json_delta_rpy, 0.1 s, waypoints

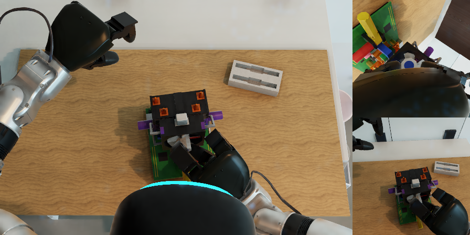R 254 14 113, 58 68 -45, -14 63 76, 31, tips -31 64 136, -30 101 127, -56 40 57. L 379 129 226, 41 -39 -82, 56 -60 57, 27, tips 2 65 132, 5 100 134, 43 42 57. Camera 0 0 859, 38 4 -92, 9 -100 -1

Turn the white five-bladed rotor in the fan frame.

{"right": {"position": {"x": 0.8, "y": -0.6, "z": 0.6}, "rotation": {"roll": -6.1, "pitch": -1.3, "yaw": 0.2}, "grip": 0.40, "thumb": {"thumb_x": 0.0, "thumb_y": 0.5, "thumb_z": -0.1}, "index": {"index_x": 0.3, "index_y": -1.1, "index_z": -0.2}, "middle": {"middle_x": 0.0, "middle_y": 0.0, "middle_z": -0.1}}, "left": {"position": {"x": -0.3, "y": -0.5, "z": 0.2}, "rotation": {"roll": -0.1, "pitch": -0.1, "yaw": 0.2}, "grip": 0.35, "thumb": {"thumb_x": -0.3, "thumb_y": 0.9, "thumb_z": -0.2}, "index": {"index_x": -0.2, "index_y": -0.9, "index_z": -0.3}}}
